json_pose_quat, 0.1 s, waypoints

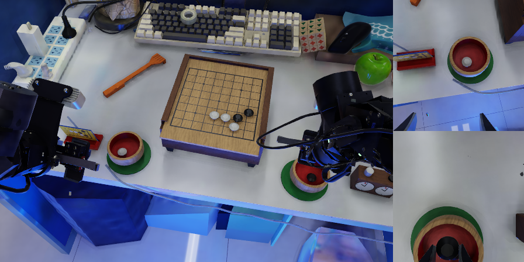R 420 -212 71, 40 -6 -91, -15 -99 0, 18. L 334 212 149, 60 -11 -79, -19 -98 0, 49. Camera 75 -28 605, 57 8 -82, 13 -99 0
{"right": {"position": [0.420, -0.212, 0.071], "rotation": [0.016, 0.975, -0.075, 0.207], "gripper": 0.018}, "left": {"position": [0.334, 0.212, 0.149], "rotation": [0.029, 0.941, -0.090, 0.324], "gripper": 0.049}}

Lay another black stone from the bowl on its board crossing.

{"right": {"position": [0.421, -0.211, 0.071], "rotation": [0.014, 0.976, -0.072, 0.206], "gripper": 0.000}, "left": {"position": [0.332, 0.219, 0.151], "rotation": [0.037, 0.940, -0.094, 0.325], "gripper": 0.050}}
